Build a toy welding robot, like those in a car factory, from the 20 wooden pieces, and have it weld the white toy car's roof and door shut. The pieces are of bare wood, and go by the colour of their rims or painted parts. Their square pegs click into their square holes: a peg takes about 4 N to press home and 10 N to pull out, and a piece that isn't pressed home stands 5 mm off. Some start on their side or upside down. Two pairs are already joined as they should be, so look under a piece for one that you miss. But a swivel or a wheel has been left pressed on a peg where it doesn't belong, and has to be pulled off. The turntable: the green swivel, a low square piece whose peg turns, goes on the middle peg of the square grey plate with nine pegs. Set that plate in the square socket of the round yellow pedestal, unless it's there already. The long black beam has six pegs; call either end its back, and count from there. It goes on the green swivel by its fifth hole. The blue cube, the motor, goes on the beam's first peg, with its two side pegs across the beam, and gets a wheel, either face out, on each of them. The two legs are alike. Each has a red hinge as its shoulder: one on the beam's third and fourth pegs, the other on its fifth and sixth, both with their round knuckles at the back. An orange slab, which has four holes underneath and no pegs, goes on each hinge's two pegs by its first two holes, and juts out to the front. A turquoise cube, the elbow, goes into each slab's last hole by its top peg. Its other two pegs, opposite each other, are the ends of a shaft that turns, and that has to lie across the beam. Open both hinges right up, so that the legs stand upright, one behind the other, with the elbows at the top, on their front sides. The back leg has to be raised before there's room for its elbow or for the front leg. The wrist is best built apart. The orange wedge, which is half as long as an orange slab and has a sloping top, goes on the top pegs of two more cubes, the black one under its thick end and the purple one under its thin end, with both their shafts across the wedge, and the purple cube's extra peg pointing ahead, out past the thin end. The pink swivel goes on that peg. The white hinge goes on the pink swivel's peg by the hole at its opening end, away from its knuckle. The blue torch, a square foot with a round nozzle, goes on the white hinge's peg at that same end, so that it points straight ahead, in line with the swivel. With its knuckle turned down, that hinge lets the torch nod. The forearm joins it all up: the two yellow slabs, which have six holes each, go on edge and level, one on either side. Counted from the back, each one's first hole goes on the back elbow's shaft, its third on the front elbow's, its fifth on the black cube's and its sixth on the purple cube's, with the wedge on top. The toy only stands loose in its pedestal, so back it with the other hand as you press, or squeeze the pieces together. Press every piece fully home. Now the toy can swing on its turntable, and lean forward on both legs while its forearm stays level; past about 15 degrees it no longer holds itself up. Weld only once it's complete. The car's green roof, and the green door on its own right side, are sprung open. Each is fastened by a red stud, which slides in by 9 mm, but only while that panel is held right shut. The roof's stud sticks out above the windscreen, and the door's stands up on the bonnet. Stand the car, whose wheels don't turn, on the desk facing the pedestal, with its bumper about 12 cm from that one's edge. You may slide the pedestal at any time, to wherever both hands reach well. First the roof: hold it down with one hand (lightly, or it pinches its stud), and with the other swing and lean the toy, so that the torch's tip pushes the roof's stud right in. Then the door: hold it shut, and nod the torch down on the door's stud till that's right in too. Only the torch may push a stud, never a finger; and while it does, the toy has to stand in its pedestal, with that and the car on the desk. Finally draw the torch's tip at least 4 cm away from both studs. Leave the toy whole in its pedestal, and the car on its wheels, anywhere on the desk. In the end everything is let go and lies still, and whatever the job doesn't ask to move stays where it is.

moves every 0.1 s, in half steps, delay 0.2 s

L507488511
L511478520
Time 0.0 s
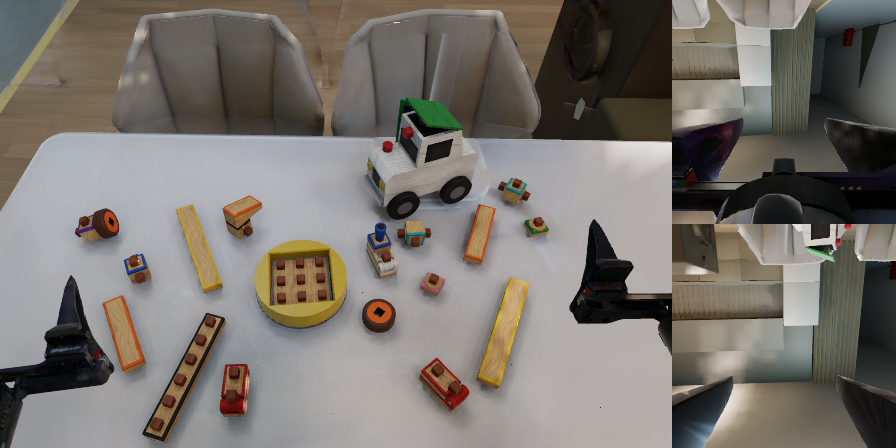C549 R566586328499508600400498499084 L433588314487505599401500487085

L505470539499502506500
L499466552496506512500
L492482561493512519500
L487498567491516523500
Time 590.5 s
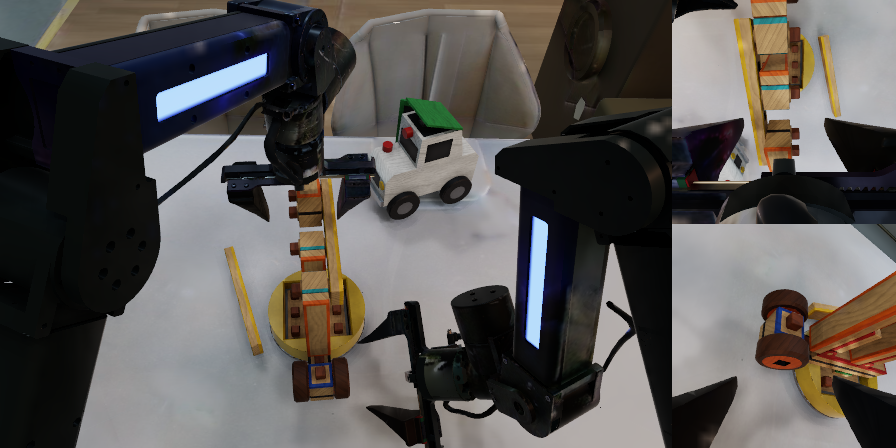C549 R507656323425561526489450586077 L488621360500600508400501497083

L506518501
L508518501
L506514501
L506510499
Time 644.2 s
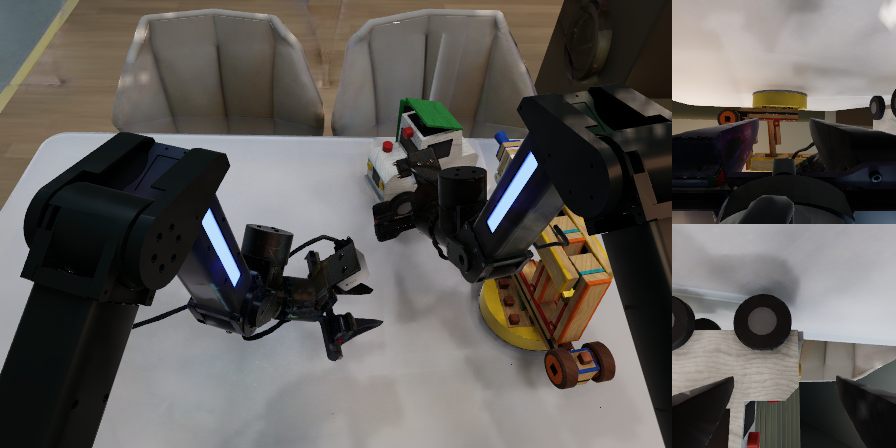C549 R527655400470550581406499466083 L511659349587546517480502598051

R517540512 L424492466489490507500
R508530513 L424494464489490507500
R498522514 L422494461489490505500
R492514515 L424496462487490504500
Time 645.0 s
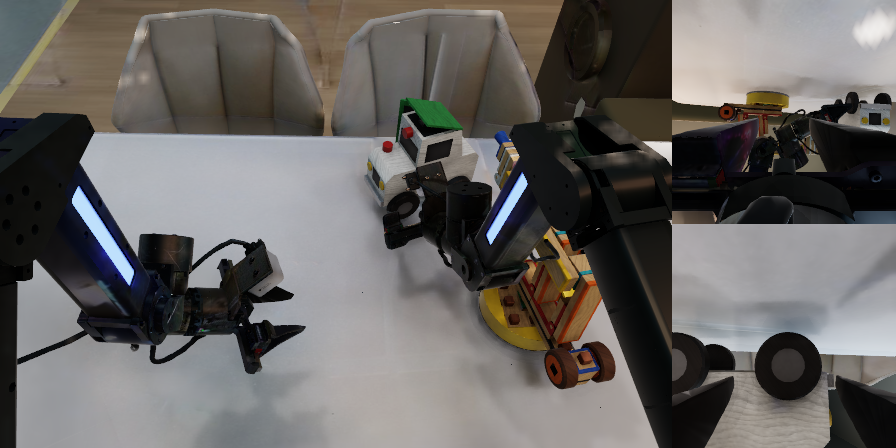C549 R531665405470548582406499466083 L484651342582550527466504594051

R497508494 L429492456486492502500
R497506494 L429492454486492502500
R499506496 L432492453486492502500
R501504496 L432490453486492502500
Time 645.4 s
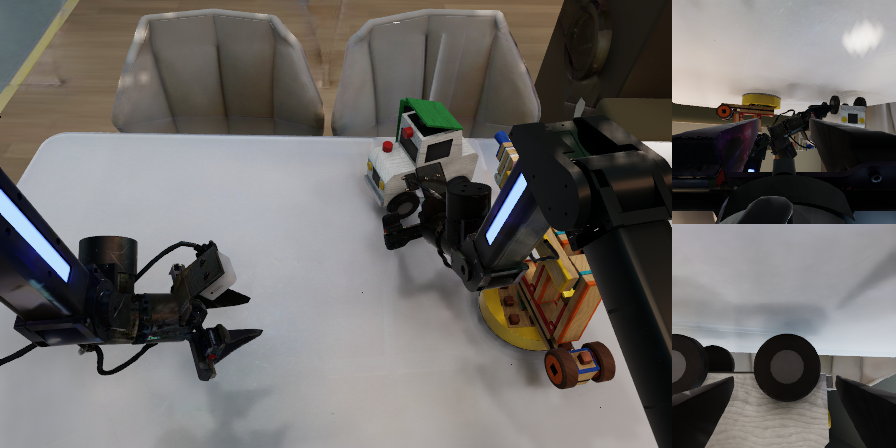C549 R531666405470549582406499466083 L470647339579553532460505591051

R501504496 L434490451486492500500
L436488451486492500500
L438488451486492500500
L438486453486490498500
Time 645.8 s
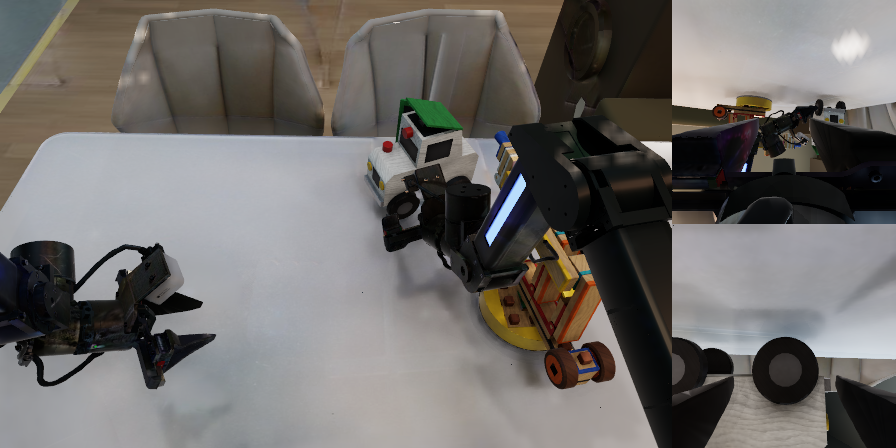C549 R531666404470549582406499465083 L457644336575555535455505589051

L437486455486490498500
L437486455486492498500
L439486456486494498500
L447488457486494500500
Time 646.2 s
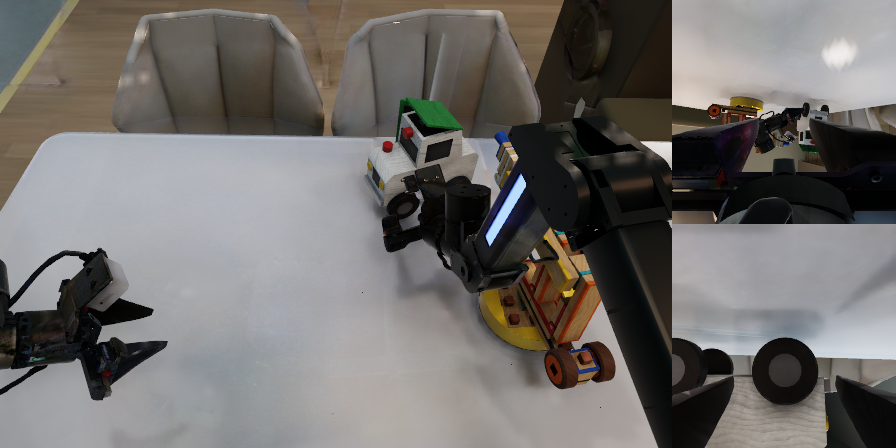C549 R531666404470549581406499465083 L444640331572557539448507585051

L459490458486494498500
L469492462488496498500
L476494467488498496500
L482494469488498496500
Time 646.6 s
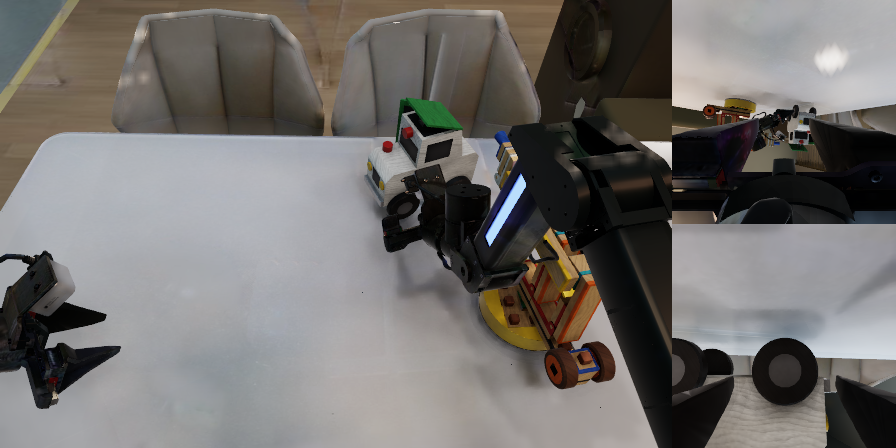C549 R531667404470549581406499465083 L431636327569560542443508582051

L492498473489498494500
L496500473489498494500
L497500475491500495500
L496500473489500494500
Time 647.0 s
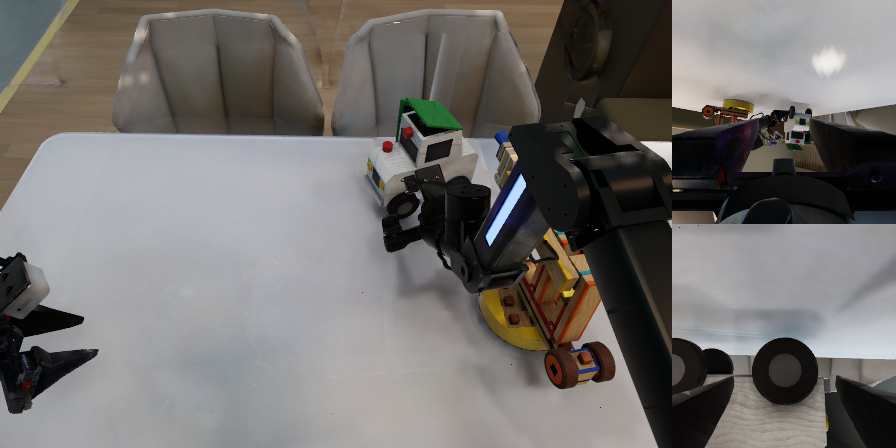C549 R531666404470549581406499465083 L426635326568560542442508581051

L496500473489500494500
L498500473489500494500
L499500476489500492500
L505502476489500492500
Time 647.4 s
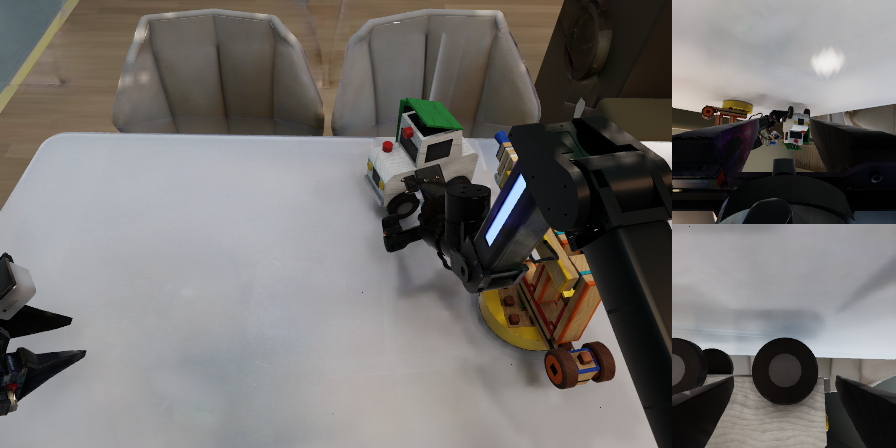C549 R531666404470549581406499465083 L423634325567561543442507581051

L509504477491500493500
L513504480491500495500
L511504479489500494500
L511504479489500492500
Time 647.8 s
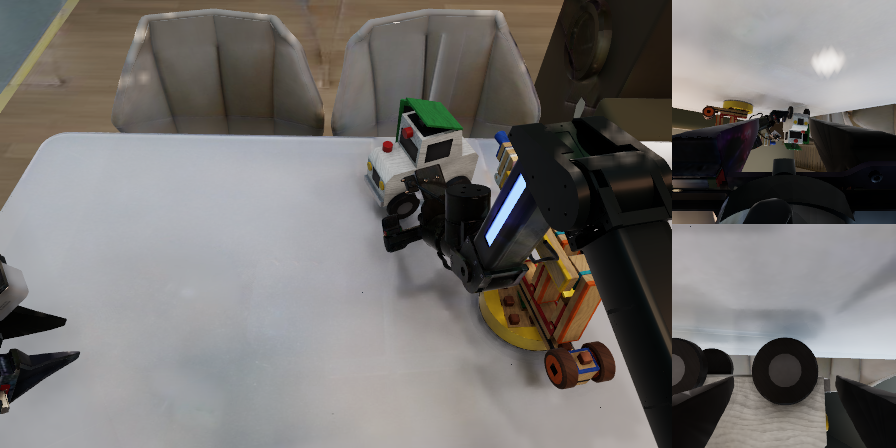C549 R531667404470549581406499465083 L422634324567561542442507581051

L511502479489500492500
L508502485493500495500
L505502491
L505500495
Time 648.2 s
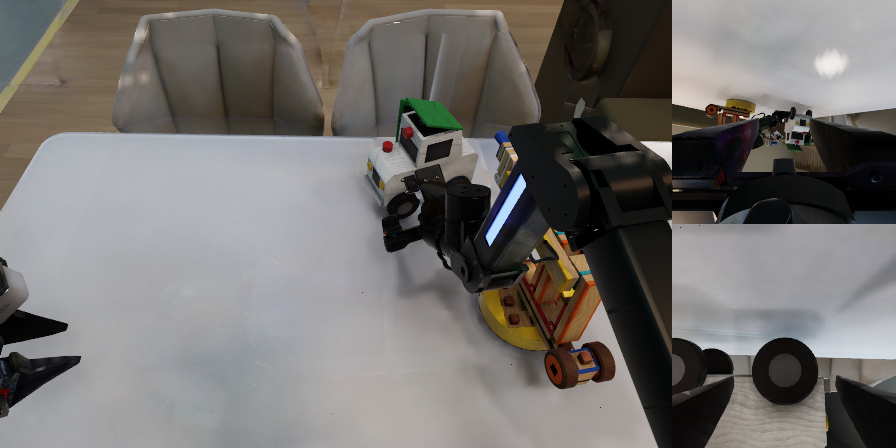C549 R531666404470549581406499465083 L422634323568561541442511581051

L503500496
hold
hold
hold
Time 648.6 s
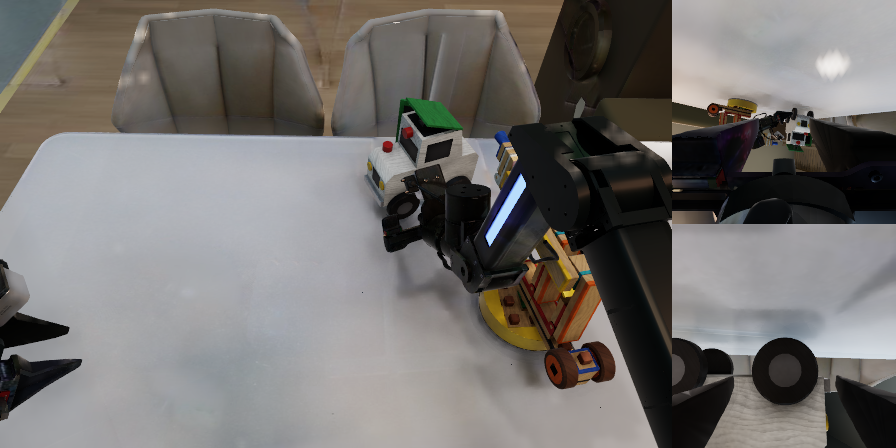C549 R531666404470549581406499465083 L423634322569561540443512581051

R495504507
R492506513500504500500
R492508513
R492508511
R494510511
